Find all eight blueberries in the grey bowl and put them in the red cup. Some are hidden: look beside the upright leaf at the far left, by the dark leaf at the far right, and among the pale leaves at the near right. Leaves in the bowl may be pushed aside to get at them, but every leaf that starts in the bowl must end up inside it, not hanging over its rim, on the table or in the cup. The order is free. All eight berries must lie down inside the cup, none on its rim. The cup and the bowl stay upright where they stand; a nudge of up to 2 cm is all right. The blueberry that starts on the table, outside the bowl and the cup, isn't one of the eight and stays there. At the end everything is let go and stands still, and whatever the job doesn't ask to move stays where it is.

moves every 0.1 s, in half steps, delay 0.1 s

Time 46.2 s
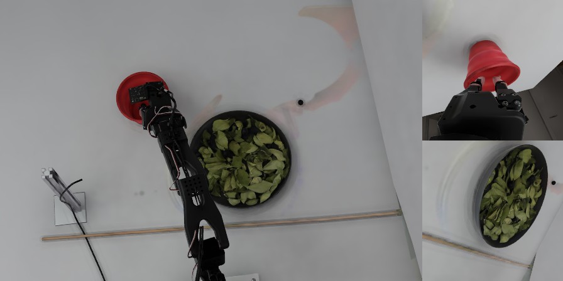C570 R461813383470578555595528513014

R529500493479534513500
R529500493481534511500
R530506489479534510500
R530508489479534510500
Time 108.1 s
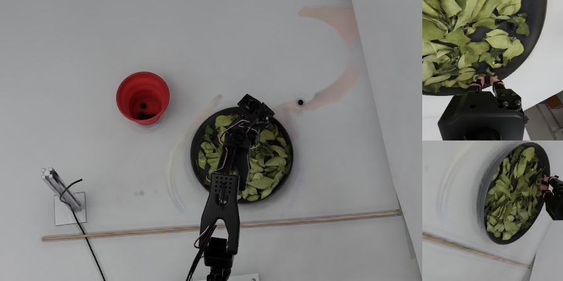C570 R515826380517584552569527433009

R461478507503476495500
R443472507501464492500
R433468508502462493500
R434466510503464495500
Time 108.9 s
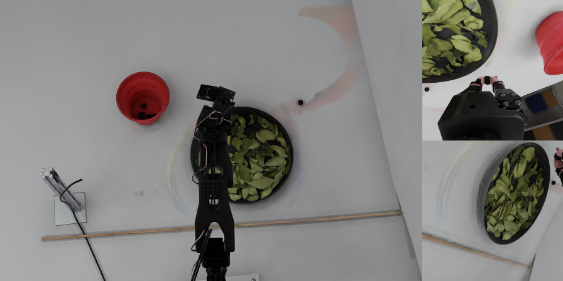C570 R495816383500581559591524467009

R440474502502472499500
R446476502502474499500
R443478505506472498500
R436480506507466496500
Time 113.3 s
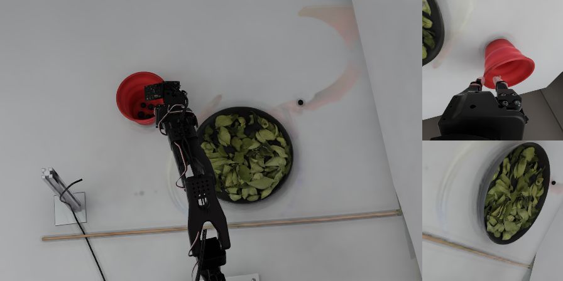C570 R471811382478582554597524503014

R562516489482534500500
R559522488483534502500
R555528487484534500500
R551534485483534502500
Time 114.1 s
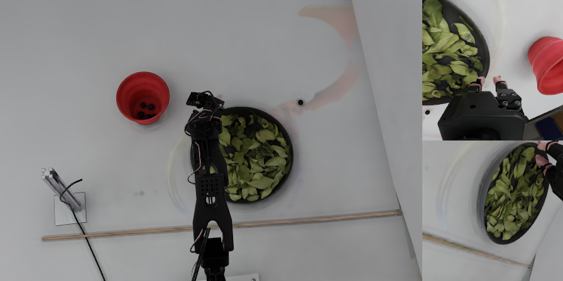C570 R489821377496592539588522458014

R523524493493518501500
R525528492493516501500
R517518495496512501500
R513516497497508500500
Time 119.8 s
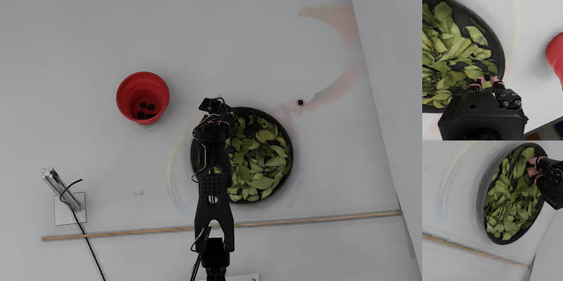C570 R494825376500593537585520450009

R457456514516468497500
R457462514516468497500
R451468514514468498500
R447472515514468498500
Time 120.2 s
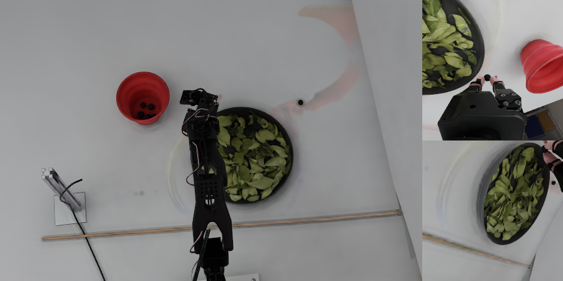C570 R485817378492589544594521474009

R444478515516468500500
R439482516518468500500
R438492511516468500500
R444498509516472500500
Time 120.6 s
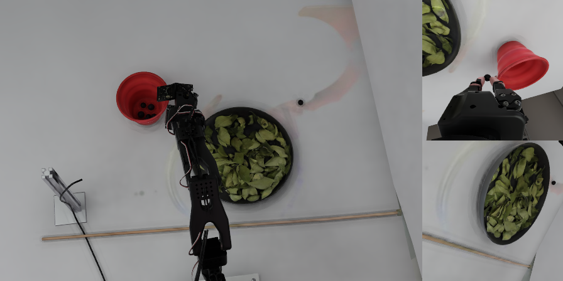C570 R474812381481584552597522499009

R463500506510482499500
R470504505507484499500
R473506505511484498500
R473510500509486498500
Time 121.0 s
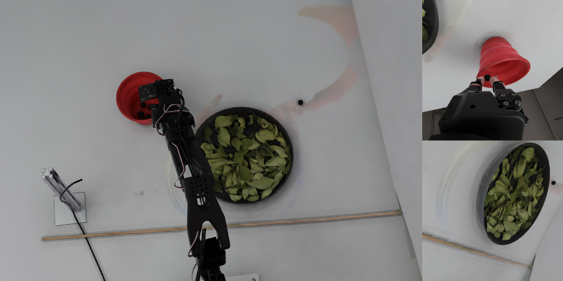C570 R466811383474578556597521516009

R479510500506488498500
R483512499504490499500
R484510500506492500500
R486512499506492498500
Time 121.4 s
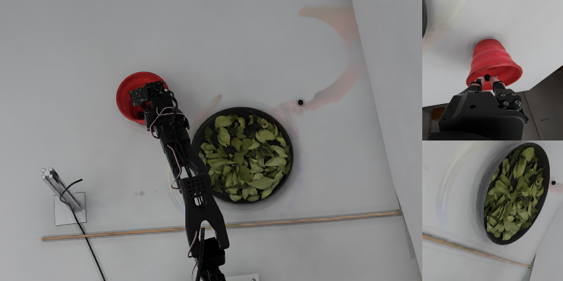C570 R462813383470577557595519525009

R486510499506492498500
R486510499504492499500
R493508501
R496504501
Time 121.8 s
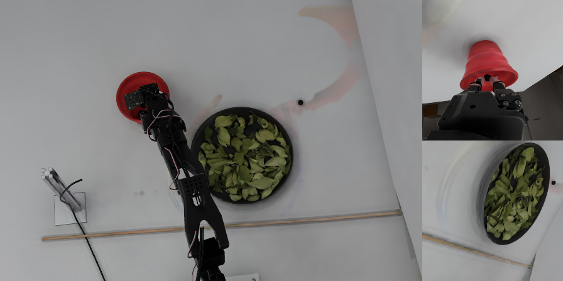C570 R460814383468575558594517530009

hold
hold
hold
R500506497
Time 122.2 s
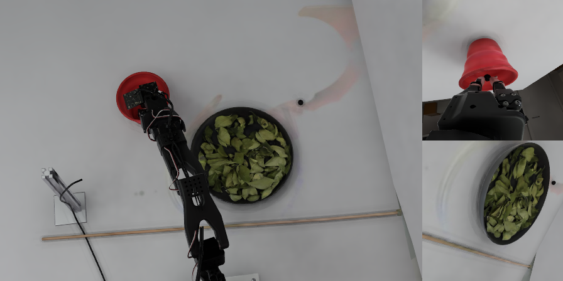C570 R459814383468574559594517530009

hold
hold
hold
R500500500500500500514
R499500498500500500512
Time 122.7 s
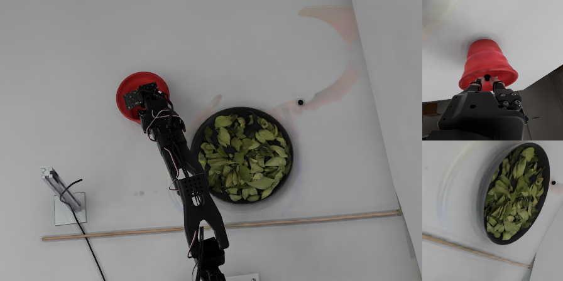C570 R459814383468574559594517530010

R500498500500500500508
hold
hold
hold
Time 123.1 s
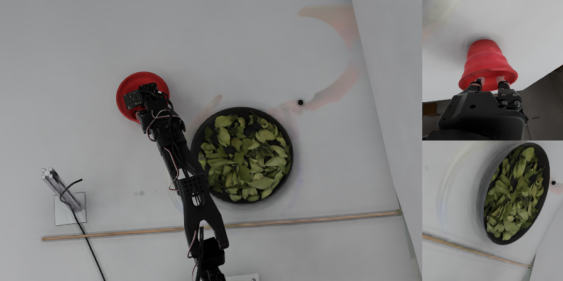C570 R459814383468574559594517530019

R520490501497504497500
R540478503495506491500
R563482509495512488495
R579500508495516486495
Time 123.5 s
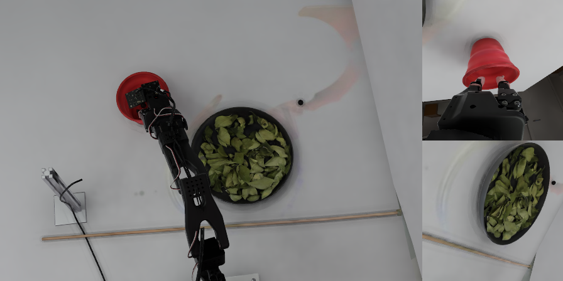C570 R463812383471576558595514529019

R583510504493516482500
R554504504496512490500
R554506504496512490500
R567516497495514488500
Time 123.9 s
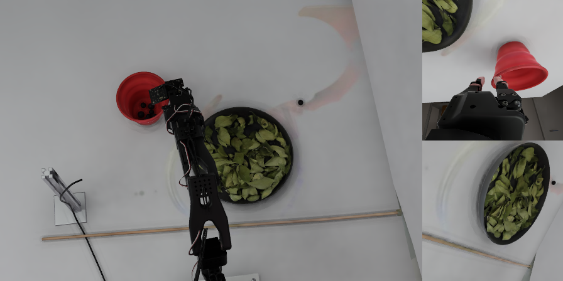C570 R475813384482580557598507521015

R584520496492518485500
R555510499495512491500
R552508499498512491500
R566516493496514490500
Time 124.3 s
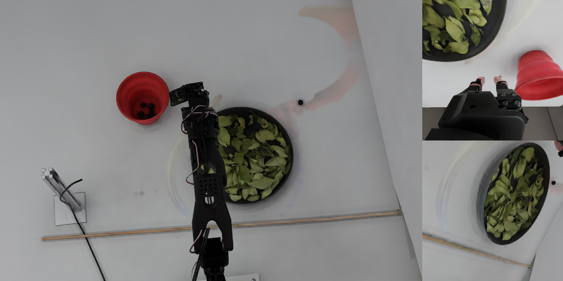C570 R486817383493584554599501513015

R581520490494518487500
R554508495498512491500
R552510492498512491500
R565514486496514490500
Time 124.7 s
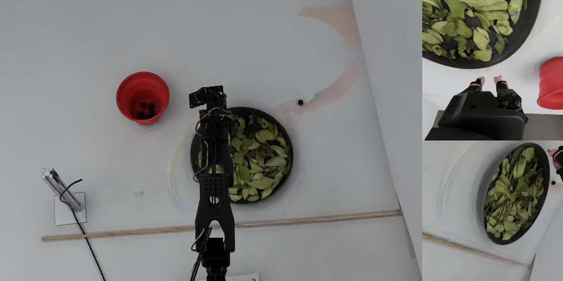C570 R497819382502586551600494505015

R581518480494518487500
R555508487498512491500
R551508485496512493500
R564514479494514490500
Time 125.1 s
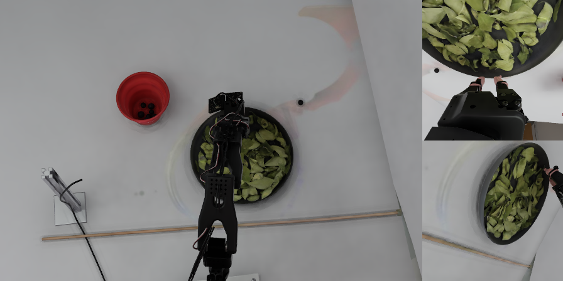C570 R508822379512587548599488497015

R575514477492518488500
R552514481493512492500
R542512484493510495500
R542512484493510495500
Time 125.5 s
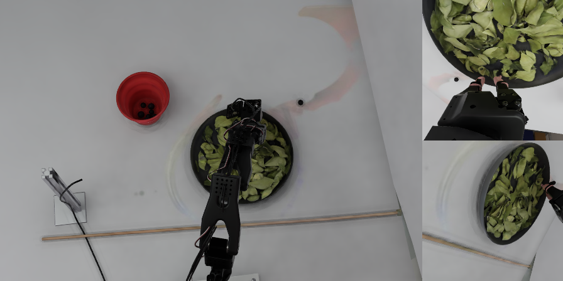C570 R518824375520588543598483490015

R541510486495508494500
R534510487493508495500
R530506489495508497500
R520502493
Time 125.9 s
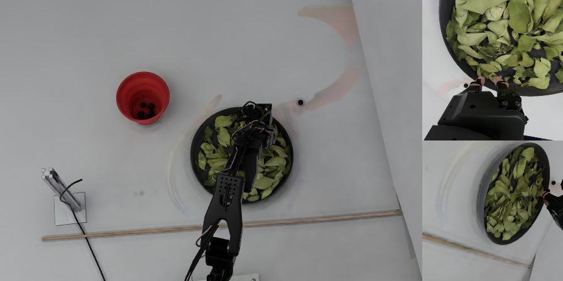C570 R524826373524589539597479487015

R514506495
R513510497
R514514495
R514514495
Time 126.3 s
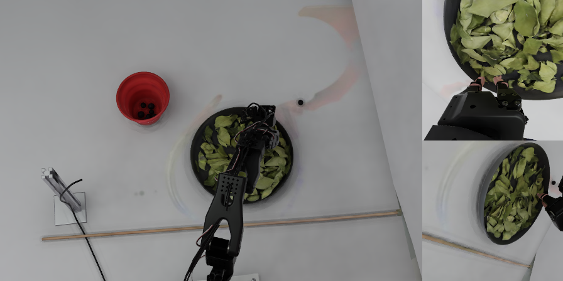C570 R526828373525589538597479486015

R514514495502504499500
R513508497
R511500501
R510496502
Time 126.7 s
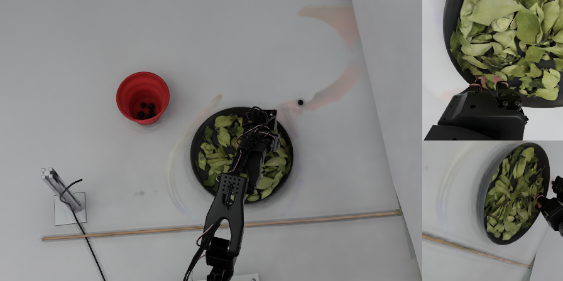C570 R527831371525590536597478485015

R508498501
R507498499
R510500499
R508498501
R507498499
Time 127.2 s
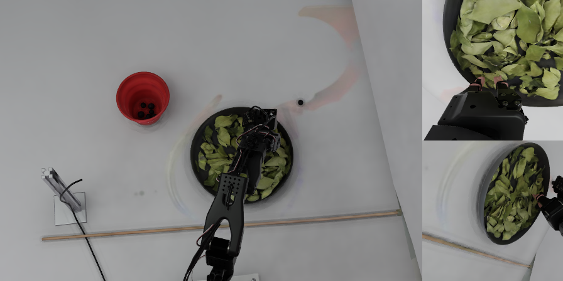C570 R527831372526589537597478485015

R510498499
R508496501
R507498499
R507498499
R508496503
R507498502
R508496501
R508498501
R513504499500502497500
R517510495
R519516494
R517516495499504498500
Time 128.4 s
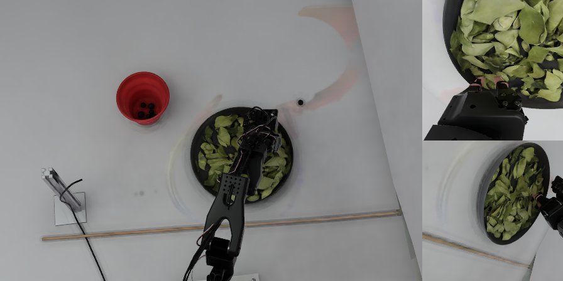C570 R528832372526589537596478485015

R514514498
R510514496
R507512496
R507510496
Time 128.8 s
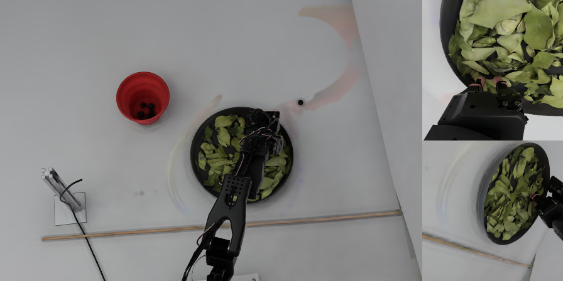C570 R529835372527589538596477485015

R507506496499502498495
R508504493497502500495
R505504493497502500494
R506504495497502500495
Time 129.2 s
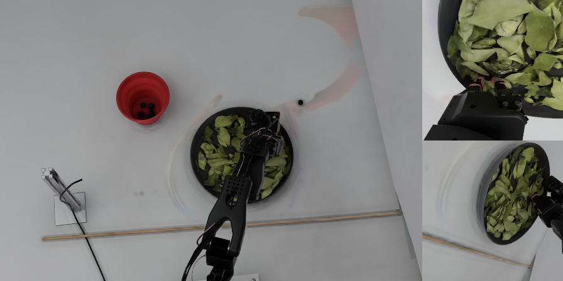C570 R529835372527589538596477485011

R507500496500502500495
R506502495500502500495
R506500495499502498495
R506490495499502498506
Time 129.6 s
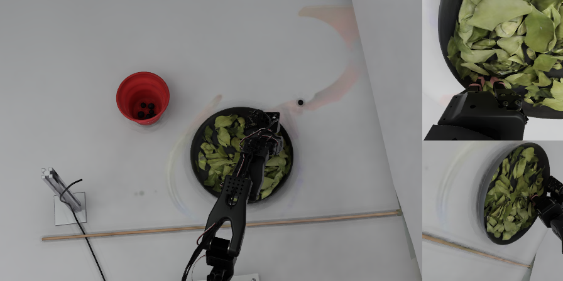C570 R529836372527589537596477485010

R505482493
R505462496
R508444501503504497500
R508460503505504496500
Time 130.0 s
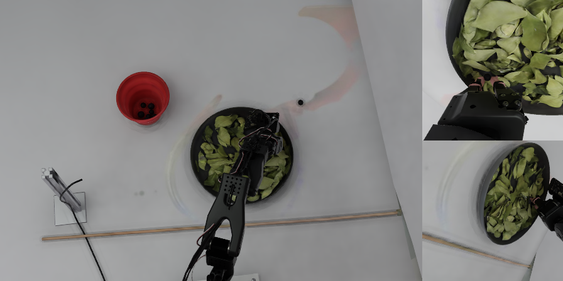C570 R528831370527590535596477485010

R508484501
R509496498
R508496501
R508496501
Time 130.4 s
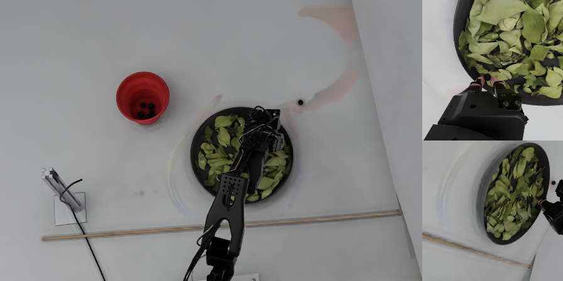C570 R528828371527589535596477485010

R508496501
R508496501
R507494502
R508496501
R508494503
R510494502
R506496500
R507498499
R509496498
R507498499
R510494502
R508496501
R507498499
R508496501
R508496501
R509498498
R487492506504498502500
R466482519508492503500
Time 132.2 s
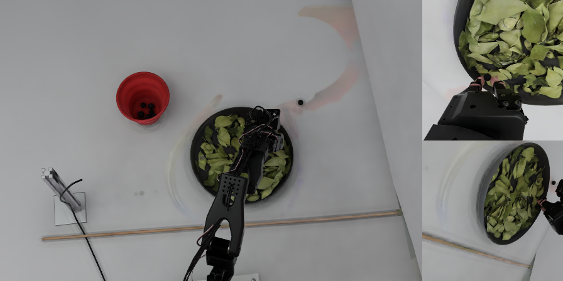C570 R528828371527589536596477485010

R447478522511490506500
R433474524514488509500
R438476520511488509500
R441476520511488509500
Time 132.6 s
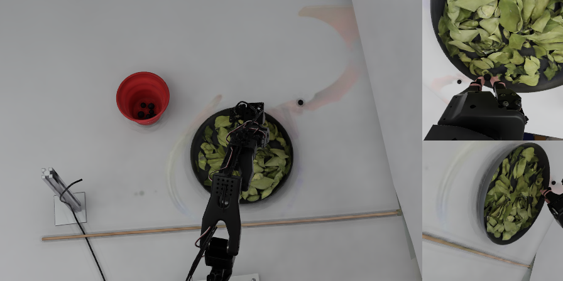C570 R518824374520588543598481493010

R436476521511488512500
R438478520509490511500
R436478518509488511500
R432478517508488512500
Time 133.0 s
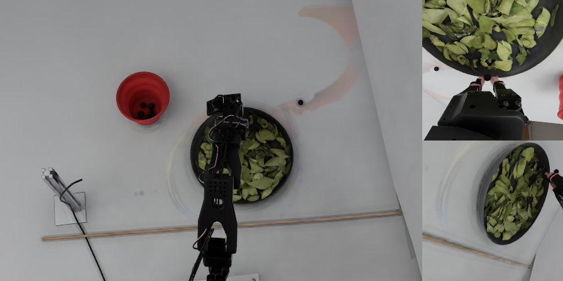C570 R505820378510586550599488501010

R435478517508488512500
R435476517508488512500
R432474517506488513500
R437474516508488512500
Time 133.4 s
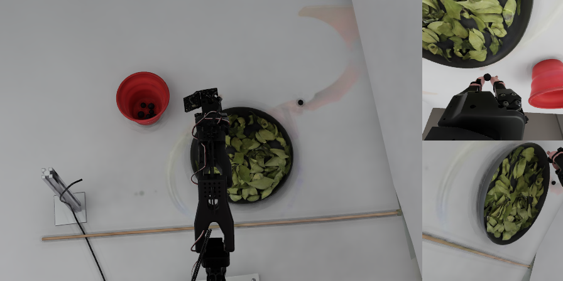C570 R492817381498585553599496511010

R435478511506488513500
R431480510505488514500
R433482508505488514500
R436492503505490514500
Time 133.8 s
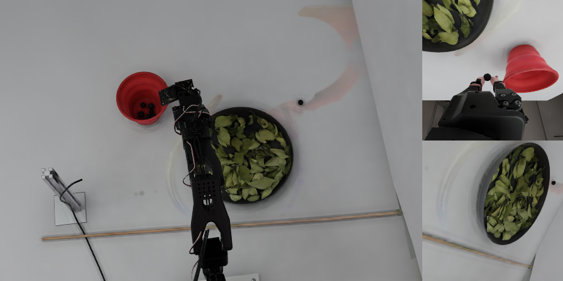C570 R479812383485581557598503521010

R440496502505492514500
R445500501503492513500
R459498504504494510500
R476498503502498506500
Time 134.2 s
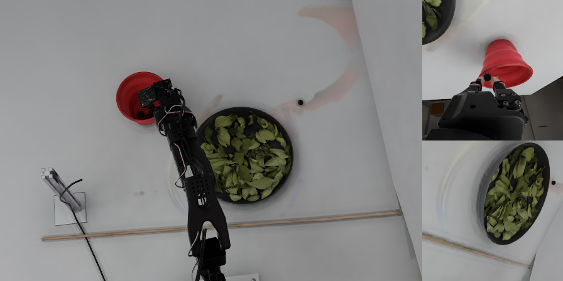C570 R467811383475578558595510528010

R482504500501500504500
R483510499500500506500
R483512499501500504500
R484508500502500506500
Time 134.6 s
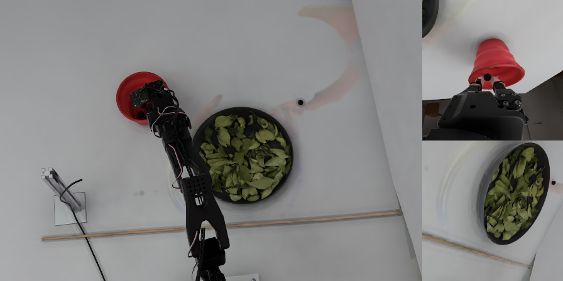C570 R463813383471577557594512531010

R487508501502502506500
R487506501502502506500
R486506502
R490504504501502504500
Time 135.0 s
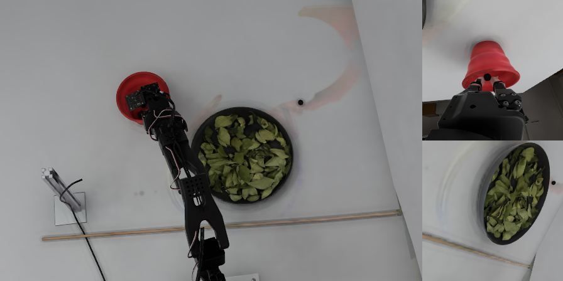C570 R461814383469576558594514532010

R496504501
hold
hold
hold
